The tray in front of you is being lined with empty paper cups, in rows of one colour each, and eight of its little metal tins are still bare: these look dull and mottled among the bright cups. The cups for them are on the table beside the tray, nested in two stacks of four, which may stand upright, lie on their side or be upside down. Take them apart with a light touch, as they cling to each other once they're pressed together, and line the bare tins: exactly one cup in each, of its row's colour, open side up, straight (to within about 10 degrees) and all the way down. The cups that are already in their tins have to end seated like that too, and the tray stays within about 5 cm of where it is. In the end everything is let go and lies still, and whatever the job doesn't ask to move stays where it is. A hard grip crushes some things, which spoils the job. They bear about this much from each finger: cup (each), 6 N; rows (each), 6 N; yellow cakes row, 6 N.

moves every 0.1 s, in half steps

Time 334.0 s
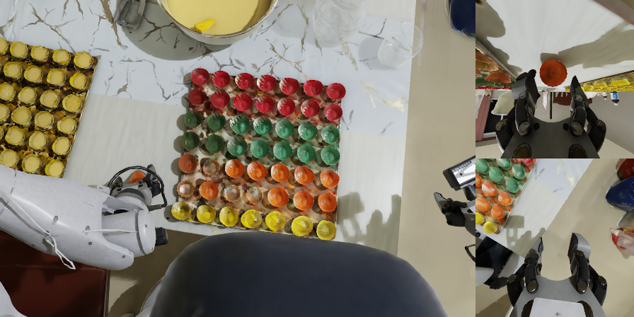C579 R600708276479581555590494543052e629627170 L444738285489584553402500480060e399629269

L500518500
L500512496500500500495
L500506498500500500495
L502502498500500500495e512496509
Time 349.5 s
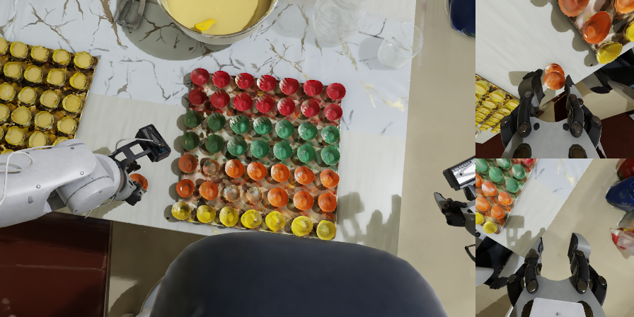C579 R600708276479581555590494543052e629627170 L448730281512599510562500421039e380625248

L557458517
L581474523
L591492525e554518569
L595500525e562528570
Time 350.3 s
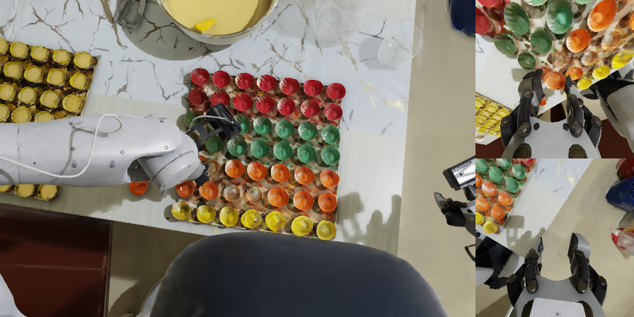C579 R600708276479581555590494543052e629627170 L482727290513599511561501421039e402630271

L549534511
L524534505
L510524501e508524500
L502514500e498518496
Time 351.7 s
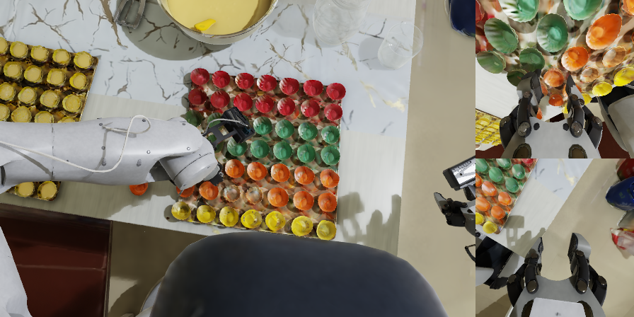C579 R600708276479581555590494543052e629627170 L487736291513599510561500421045e408637273

L500494498
L500484498
L488474495
L478470495
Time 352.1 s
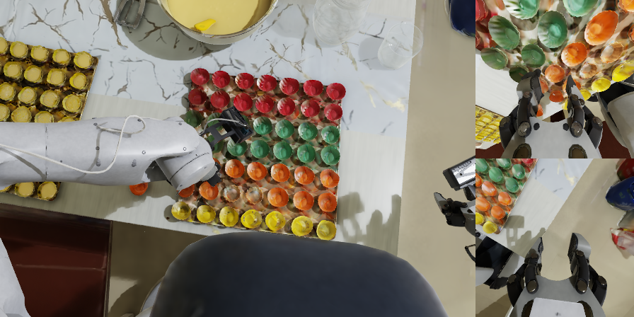C579 R600708276479581555590494543052e629627170 L485733291513599510561500420044e406635272

L455478489
L435488484
L425496480500498500505e433494452
L427498480500498500505e435496446
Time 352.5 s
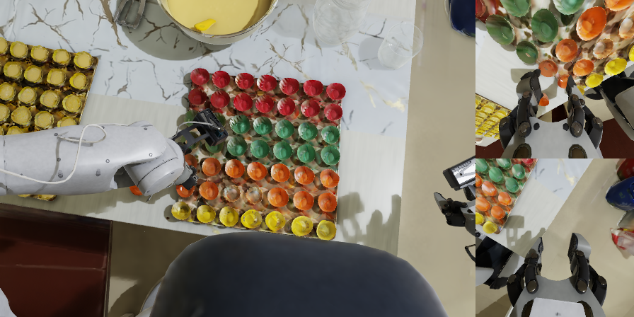C579 R600708276479581555590494543052e629627170 L472731288513599511561501421047e395632265

L425500476498500500506
L425500476
L427500478
L427500480
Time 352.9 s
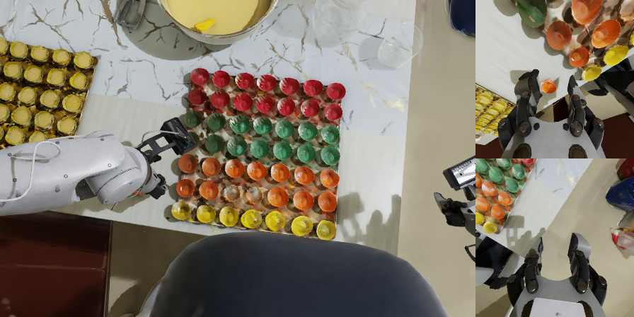C579 R600708276479581555590494543052e629627170 L457731284513599510560500420051e384630253

L435506482
L443510485
L467512488
L484516493
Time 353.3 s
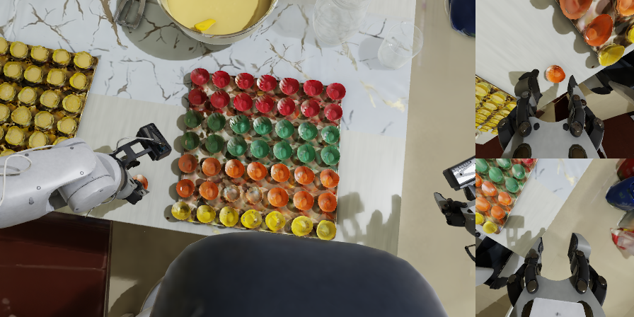C579 R600708276479581555590494543052e629627170 L447733282513599511561501421051e378628245

L496512496
L498506498
hold
hold
L502510496
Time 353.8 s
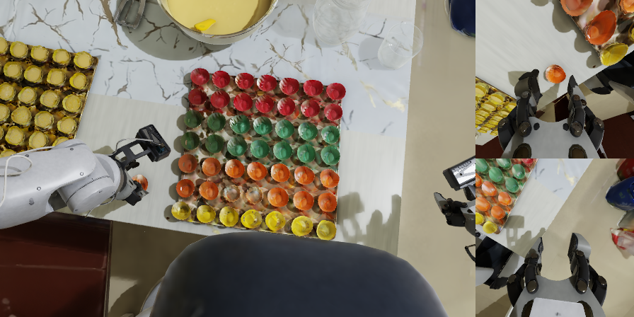C579 R600708276479581555590494543052e629627170 L447734281513599510561500421051e378629245

L504518496
L502522496500500500495
L502522498500500500495
L502518498500500500495
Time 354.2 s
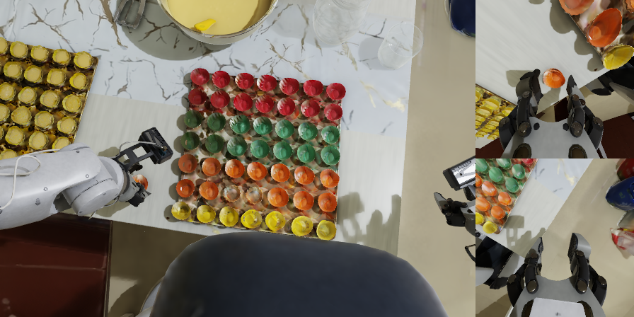C579 R600708276479581555590494543052e629627170 L447738281513599511561500421047e379630247

L500512498
L500506498500500500495
L500502500498500500495
L500500500500500500495
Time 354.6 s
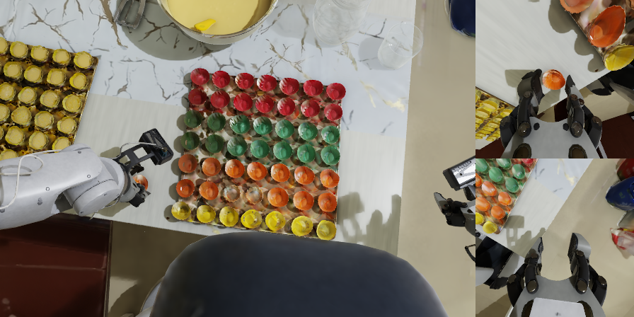C579 R600708276479581555590494543052e629627170 L447739281513599510561500420041e379631247

L500498500500500500495
L502496500500500500495
L500496500500500500495
L500496500500500500495
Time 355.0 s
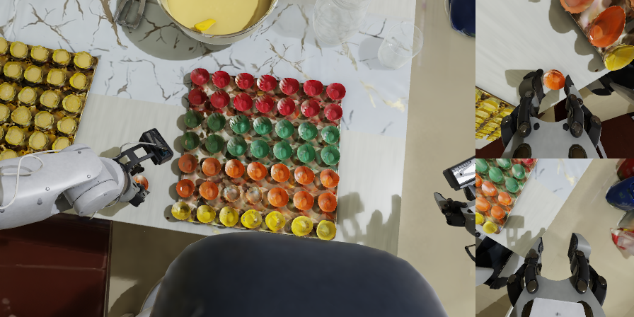C579 R600708276479581555590494543052e629627170 L447738281513599510561500420037e379630247

L500496500500500500495
L502490500500500500495
L502486500500500500509
L502472502
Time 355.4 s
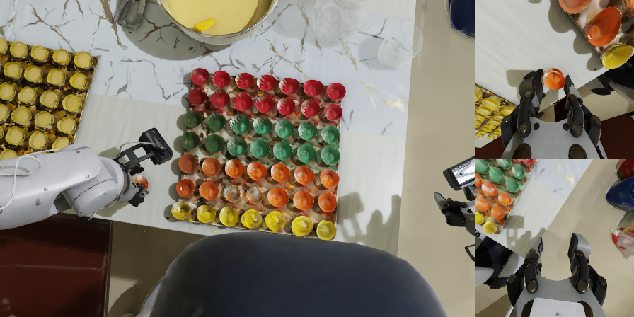C579 R600708276479581555590494543052e629627170 L447736280513599510561500421037e379630247

L504460502
L532454502
L558456499
L582474497
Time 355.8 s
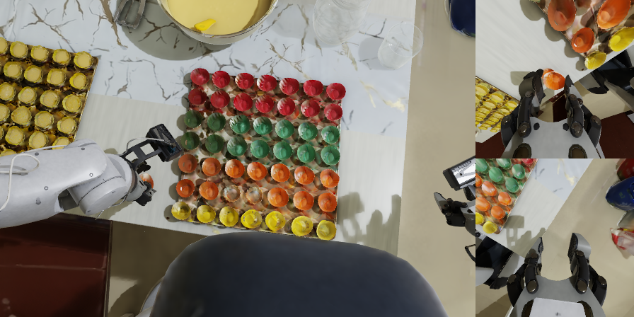C579 R600708276479581555590494543052e629627170 L452729280512599510562500421037e380628248

L592490495
L597498489e555538563
L595500489e561544557
L597502489
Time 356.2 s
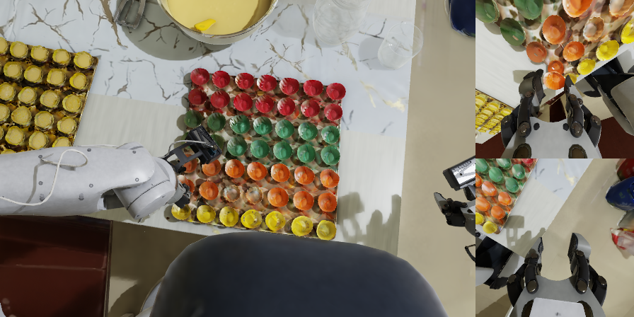C579 R600708276479581555590494543052e629627170 L474728279513599511561501421037e393635262

L597502491
L595502491
L595502491
L577512492
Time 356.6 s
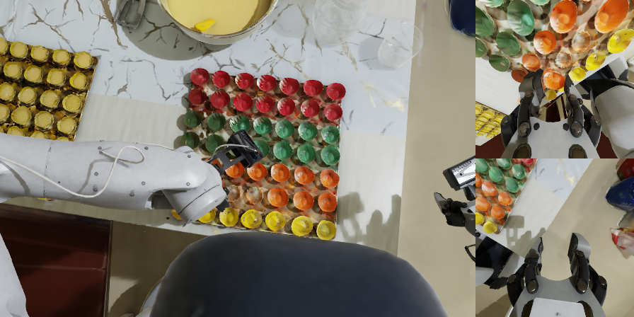C579 R600708276479581555590494543052e629627170 L492728278513599511561501421037e408641272

L558522495e551540515
L530524498e528534502
L514522497
L504512500
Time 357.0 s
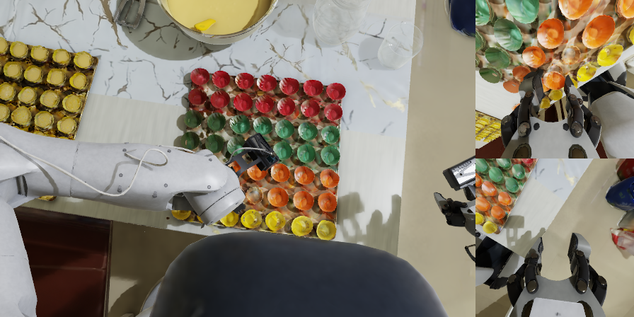C579 R600708276479581555590494543052e629627170 L498732277513599510561500421037e414646273

L502504498
hold
hold
L502510498
L502518498
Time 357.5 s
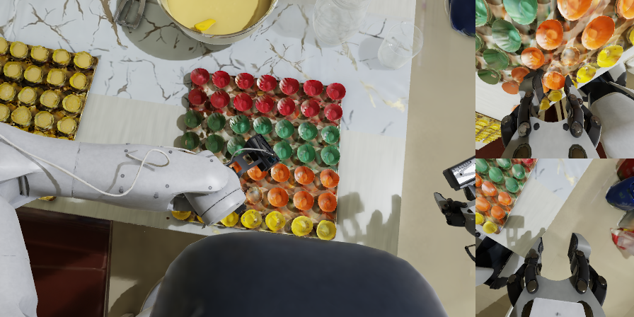C579 R600708276479581555590494543052e629627170 L498733277513599510561500421037e414646273

L500522498
L500522500
L500514500500500500514
L498506500500500500507
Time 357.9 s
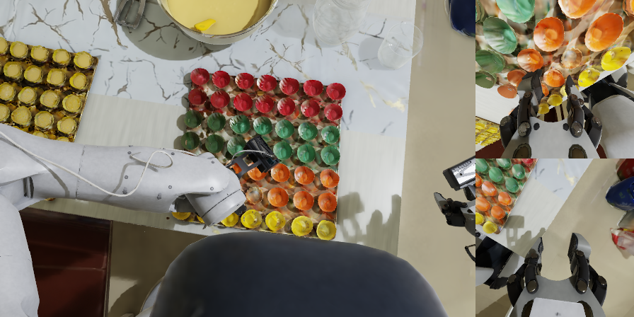C579 R600708276479581555590494543052e629627170 L498736277513599510561500421044e414648273

L500492500
L500482498
L488474501
L476470505
